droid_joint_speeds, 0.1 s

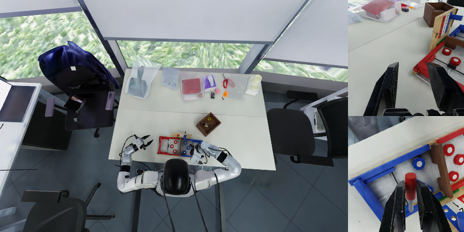R joints -57 -86 53 -36 8 -16 70, 162 -106 89, -12 33 -94, 41 88 26, 12. L joints 15 58 11 -8 -47 -3 -51, 247 188 95, 61 -76 -23, -78 -63 1, 37. Camera 70 26 1122, 32 0 -95, 5 -100 1

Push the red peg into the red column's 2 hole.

[-0.50, 0.94, 0.24, 0.09, -0.23, 0.56, 0.44, 1.00, 0.00, 0.00, 0.00, 0.00, 0.00, 0.00, 0.00, 0.54]
